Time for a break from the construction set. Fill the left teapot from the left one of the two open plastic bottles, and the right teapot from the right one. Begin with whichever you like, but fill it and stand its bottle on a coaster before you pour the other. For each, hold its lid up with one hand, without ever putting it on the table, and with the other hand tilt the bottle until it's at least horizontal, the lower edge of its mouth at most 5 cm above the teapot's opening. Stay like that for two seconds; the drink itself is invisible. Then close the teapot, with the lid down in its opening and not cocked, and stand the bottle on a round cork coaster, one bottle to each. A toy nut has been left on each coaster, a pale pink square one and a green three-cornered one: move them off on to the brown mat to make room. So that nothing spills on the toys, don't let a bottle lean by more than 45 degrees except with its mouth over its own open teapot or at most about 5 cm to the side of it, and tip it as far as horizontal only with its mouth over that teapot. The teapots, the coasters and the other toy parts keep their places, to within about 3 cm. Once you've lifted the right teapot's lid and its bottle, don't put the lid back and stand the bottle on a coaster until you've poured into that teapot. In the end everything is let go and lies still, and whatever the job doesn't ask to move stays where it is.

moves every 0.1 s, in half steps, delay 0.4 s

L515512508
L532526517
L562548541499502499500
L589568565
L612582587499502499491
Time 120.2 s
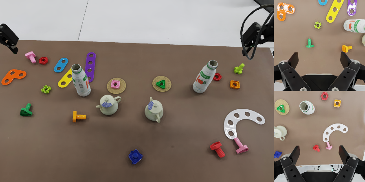C560 R593604340501600502600499492088e600552220 L393610347497600505600503498087e397553225

L623588602499502499491
L626586609497502497487
L626584612499500496495
L628582605499500496490
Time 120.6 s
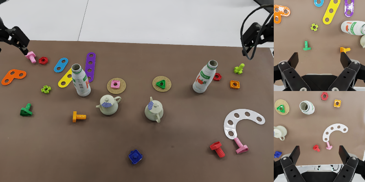C560 R593604340501600502600499492088e600552220 L400616351497600505600503496087e398554229

L631584597499500496494
L638586583499502496494
L641588572
L642592552499502496500
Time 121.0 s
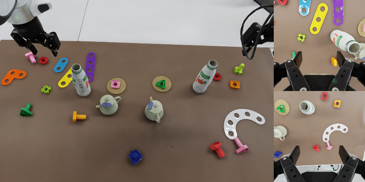C560 R593604340501600502600499492088e600552220 L415628362497600503600504493074e402558241

L641596536
L638598515499502496500
L633600501
L621596487500500497500
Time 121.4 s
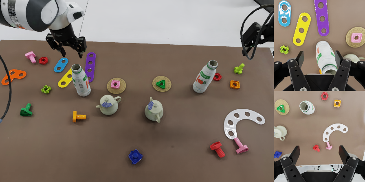C560 R593604340501600502600499492088e600552220 L437644374497600502599503490068e409567256

L607592478500500497500
L583580476
L566572475501500499500
L543558479
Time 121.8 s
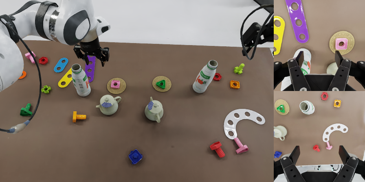C560 R593604340501600502600499492088e600552220 L457660374499600500599501488068e416574263

L532548485
L520538490501498499500
L516532494
L511526498
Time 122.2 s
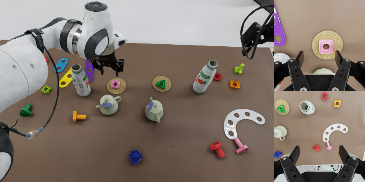C560 R593604340501600502600499492088e600552220 L470673371500600499599500486068e421577265

L510524499
L510516499
L510510499
L508506500
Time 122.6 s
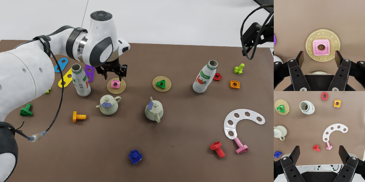C560 R593604340501600502600499492088e600552220 L473679369500600499599500486068e422578266

L508504500
L508504500
L507504499
L504504499
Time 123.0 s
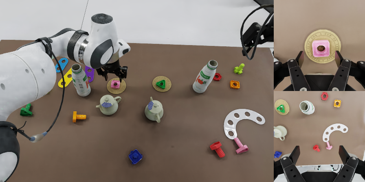C560 R593604340501600502600499492088e600552220 L473681369500600499599500486068e422579266

hold
hold
hold
hold
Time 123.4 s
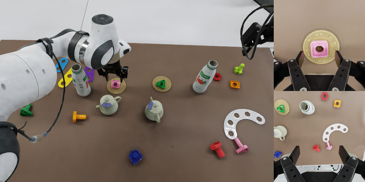C560 R593604340501600502600499492088e600552220 L474681368501600500599499487068e422579266

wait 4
R484518506
R468536515
R435570529500500500494
R407598544500500500494
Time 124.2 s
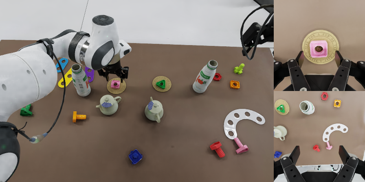C560 R593604340501600502600499492088e600552220 L474681368501600500599499487068e423579266

R387620554500502500488
R378630559500502500493
R380632561500502500487
R382630561500502500493
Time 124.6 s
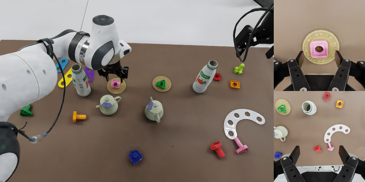C560 R589609342501600502600499493085e599552222 L474681368500600500599500487068e423579266

R387628563500502500493
R388624564
R389622568
R389622571
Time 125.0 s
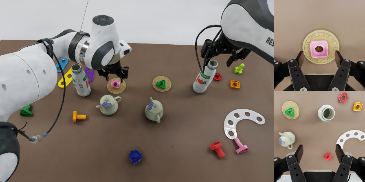C560 R570628349500600501600500493072e595555231 L474681368500600500599500487068e423579266

R393624570
R398624569
R416612563501502499500
R429598556
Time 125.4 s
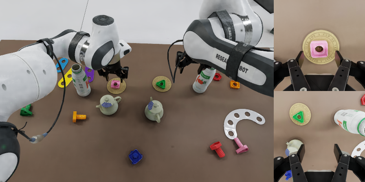C560 R553649356499600499600501493068e590562244 L474681368500600500599500487068e423579266

R450576549
R464558541
R476542533
R483532526
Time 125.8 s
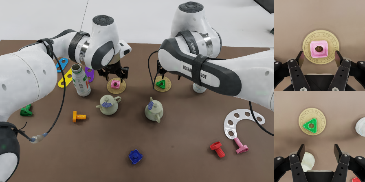C560 R538668362499600498600501493068e584571255 L474681368500600500599500487068e423579266

R488524522
R491520519
R494512517
R495506515
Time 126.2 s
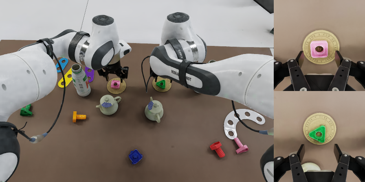C560 R533678366499600498600501493068e581578262 L474681368500600500599500487068e423579266

R495500515
R496498517
R495498515
R497500514
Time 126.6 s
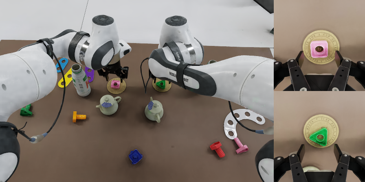C560 R532681366499600498600501493068e580580263 L474681368500600500599500487068e422579266

R495500513
R497502508
R498502507
hold
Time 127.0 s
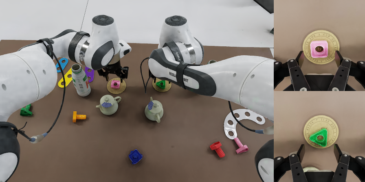C560 R532681367499600499600501493068e580580263 L474681368500600500599500487068e422579266

hold
hold
hold
hold
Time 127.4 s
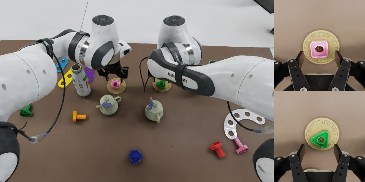C560 R531681368500600500600500492068e580581264 L474681368500600500599500487068e422579266

R501514499 L497514497
R501530499 L495528494
R501540499 L495538494
R501544499 L494546497
R502538496 L496544498
R503528494 L497538500
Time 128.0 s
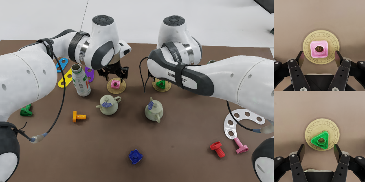C560 R531682369500600500600500492068e580582264 L474681368500600500599500487068e423579266

R503516494 L499526501
R503506494 L499516501
R505502493 L499510501
R505500493 L499508501
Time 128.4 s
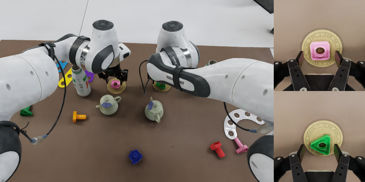C560 R531688369499600500600501493068e579584266 L473686368500600500599500487068e423580267

R505500493 L499508501
R505500493 L499508501
R505500493 L497508500
R505500493 L499506499
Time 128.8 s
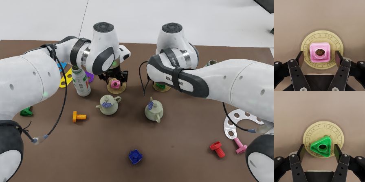C560 R531689369499600500600501493068e579584266 L474688368500600500599500487068e423580267

R505500493 L500502500
R505498493
R503496494
R502494496
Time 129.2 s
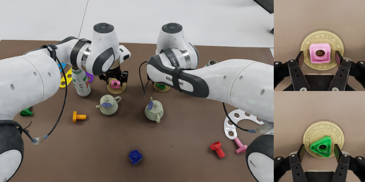C560 R531689369499600500600501492068e579584266 L473689368500600500599500487068e423581268

R503494497
R501496499
hold
hold
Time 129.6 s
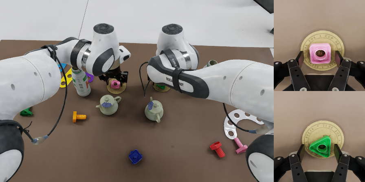C560 R531690369499600500600501492068e579584266 L473689368500600500599500487068e423581268

hold
hold
R499502501500500500460 L500498500500502500460
R499502501500500500460 L500498500500502500460
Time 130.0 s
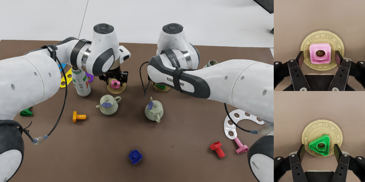C560 R532689368500600500600500492068e579583265 L473689368500600500599500487068e423581268

R499502501500500500460 L500498500500502500460
R499502501500500500460 L500498500500502500460
R499502501500500500460 L500498500500502500460
R499502501500500500460 L500498500500502500460
R499502501500500500460 L500498500500502500460
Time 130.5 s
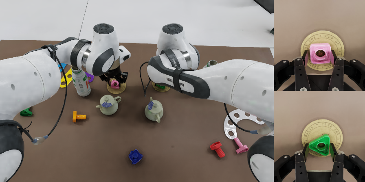C560 R532689368500600500600500493049e579583265 L473689368500600500599500487046e423581268

hold
hold
hold
hold
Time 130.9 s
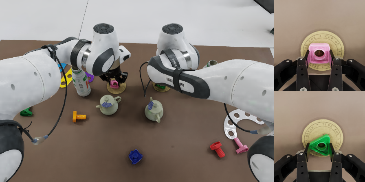C560 R531689368500600500600500493046e579583265 L473689368500600500599500487042e423581268

R501480501 L499478501
R500458500 L497456503
R520430474 L477436534
R538404447 L455424563
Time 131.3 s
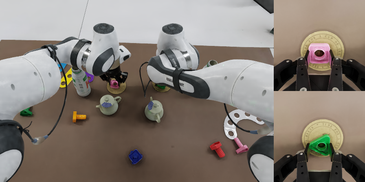C560 R531689368500600500600500493046e579583265 L473689368500600500599500486042e423581268

R567408401 L436442590
R590420361 L430472607
R604452335 L443512603
R606478325496498504490 L460544596
R594506336497496506490 L478562577
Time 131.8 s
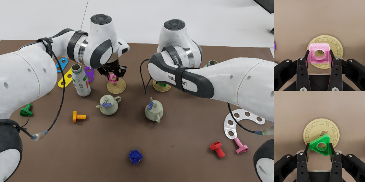C560 R533682367500600502600500492046e581579262 L471680373500600502599500485042e422581268

R583522354497496506490 L489562562
R564532383498496507490 L497554544
R547536406498498507490 L499544531
R531534434498498507490 L501534518
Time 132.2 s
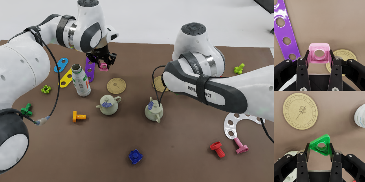C560 R547675349502600500600498491046e587564247 L460677387499600502599501486042e420588274

R522532450500498506490 L501528510
R511528468500496506490 L501524504
R507524478501496507490 L500522503
R503520486500496506490 L501522504
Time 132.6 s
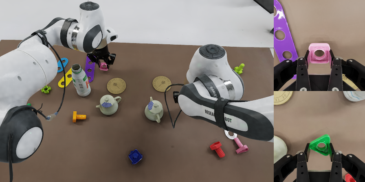C560 R557681333503600500600497492046e591557236 L458685393499600501599501486042e420597280

R503516492500498506490 L501522504
R502514496500498506490 L501518504
R500514500500498506490 L503516506
R499514501500498506490 L501512507
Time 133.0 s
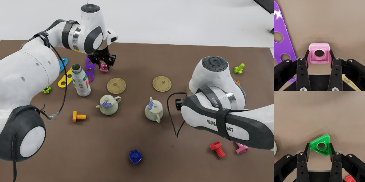C560 R559687328502600500600498492046e592557234 L458687393499600501599501486042e420599281

R497514503 L501512507
R497510503 L501512507
R497506503 L503510506
R497504503 L503508506
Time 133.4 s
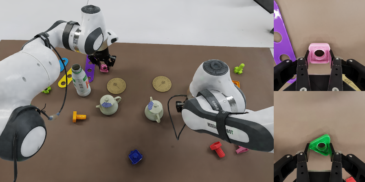C560 R560689327502600500600498492046e592557235 L458688393499600500599501486042e420599281

L506504503
L507500502
L507498499
L506498497
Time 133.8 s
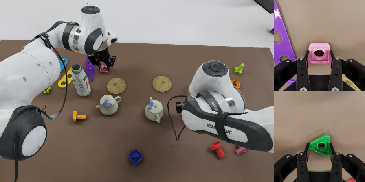C560 R559690327502600500600498492046e592557235 L458689393499600500599501486042e420600282

L503498497
hold
R496500498
R497498500
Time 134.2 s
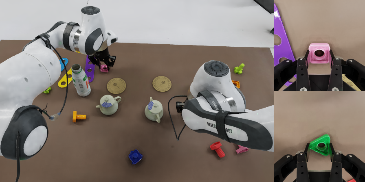C560 R560690328500600500600500492046e592557235 L458690394500600500599500486042e420601282

hold
hold
hold
R501498501500500500518 L499498499500500500518
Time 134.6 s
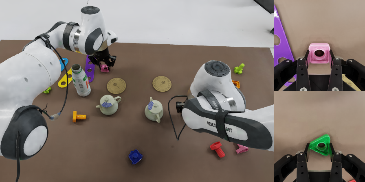C560 R559690328500600500600500493046e592557236 L458690394500600500599500486042e420601282

R500498500500500500518 L500498497500500500518
R500498500500500500518 L500500497499500501518
R500498500500500500513 L500500497499500501512
hold
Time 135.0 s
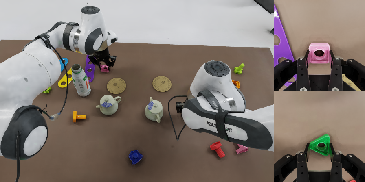C560 R559690328499600500600501493046e592557236 L458690394500600500599500486042e420601282

hold
hold
hold
hold
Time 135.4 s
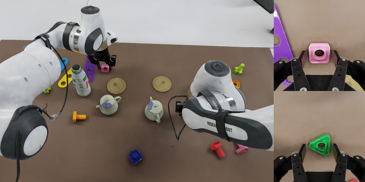C560 R559690328499600500600501493063e592557236 L458690394500600500599500486059e420601282

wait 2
R500476500 L501474501
R500452500 L501450501
R487408504499498499495 L482424495493486493500
R476372503499496499495 L460406485484472485500
R437358511499494499484 L423406472476458476508
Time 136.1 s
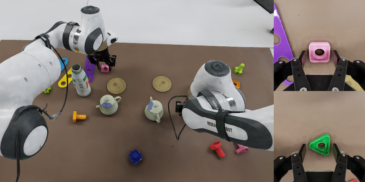C560 R559690328499600500600501493063e592557235 L458690394500600499599500486059e420601282

R403364515499494499489 L394414467470448473508
R369394516499494499484 L379430459469444472515
R346426518496496498494 L378440452467442470507
R333454519496498498495 L387450444467442470513
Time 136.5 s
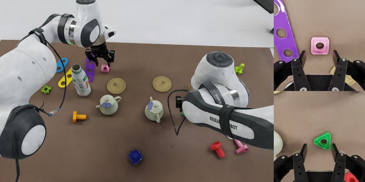C560 R558682329499600500600501493059e592556232 L458682393503600496599497489059e419601282

R330476525494500497500 L393456435465442470506
R330492530496500496500 L402458427462440470513
R331498534496502493500 L407458425460438468506
R331504537498502491500 L417458424458434468506
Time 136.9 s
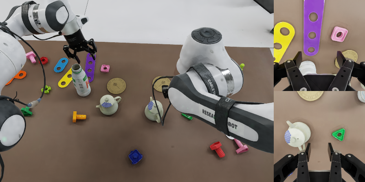C560 R538660331498600502600502499042e590555229 L438669389522596483597482519074e407595282

R330508536499502490500 L426460421456434467500
R335514536500502492500 L444464421456432467500
R343518535500502492500 L457466420453432467500
R367524535502502490500 L478470420453432467500
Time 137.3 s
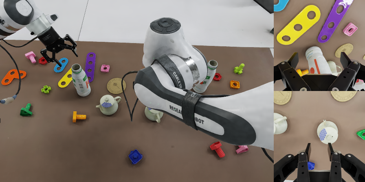C560 R511656332496600500600504502042e582560238 L421663382543587476583472548087e394590280

R388526534503504492500 L494474419452432468500
R416530533503504492500 L512480421453434469500
R435530529503506492500 L525486426455434471500
R458530528503506492500 L533496435459440475500
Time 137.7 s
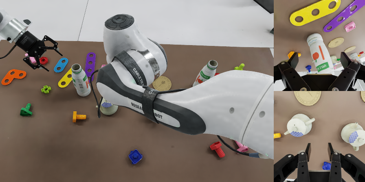C560 R486656333496600498600504504042e571571248 L411657374566571477557471577087e384585275

R471528524505506490500 L537502442463446480500
R483528520506506492500 L536508451468454486500
R492526515508506490500 L533510459475462490500
R499520514508506490500 L528512469479468495500
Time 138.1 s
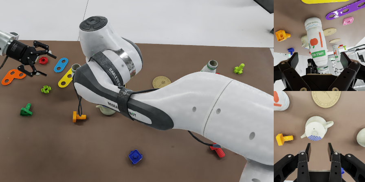C560 R473659335496600497600504505042e562581254 L411654367582555484531480593087e381578268

R502514514508506490500 L525512474482474498500
R504510513508506490500 L524512478485478498500
R504508513508506490500 L522512483486482499500
R504510513508506490500 L516512485489486502500
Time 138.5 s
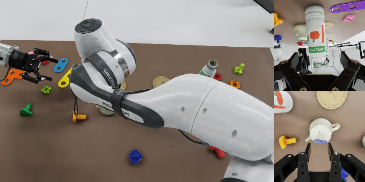C560 R468662336496600496600504505042e559587256 L417653362591542496509492599087e382572262

R505510512508506490500 L512510486490488504500
R502510509505504493500 L508508488491490505500
R503506506503502494500 L505506487493490504500
R501502504 L505506487493490504500
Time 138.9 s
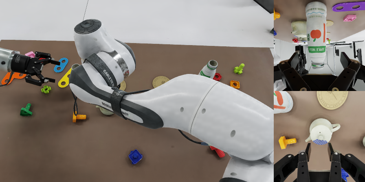C560 R468663336496600497600504505042e558587256 L419654361592539500502496600087e383570260

R503498503 L505506487493490504500
L506504486493492504500
L506504486494494503500
L505502490
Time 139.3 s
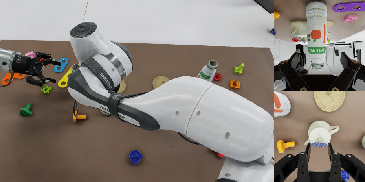C560 R468664337500600500600500503042e557588256 L420655361592539500501497600087e383570259

L502504496
hold
L498504504
L498502504
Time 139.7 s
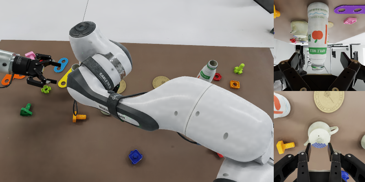C560 R468664338500600500600500503042e556589257 L420655360591541503497500600087e384568257

L498502504
L498502504
L498502504
L498502504
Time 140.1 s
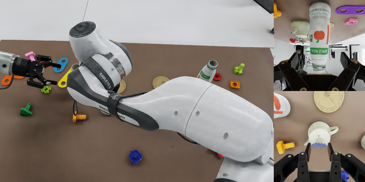C560 R468664338500600500600500503042e556589257 L421655359591541503496500600087e384567256

L498502504
L498502504
R501512499 L515510505
R501522499 L532516506
R501532499 L552526507
R500538500 L566534505
R498538504 L571538501
R497536506 L568538498
R497530508 L557532497
R497526508 L547528495
R497518508 L534522496
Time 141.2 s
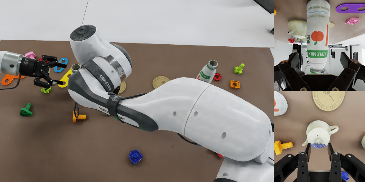C560 R469667337501600499600499503042e556589257 L427657360591541503496501600087e386568258

R497512508 L529518496
R497508508 L523516495
R495508510 L519514497
R495508510 L513512496
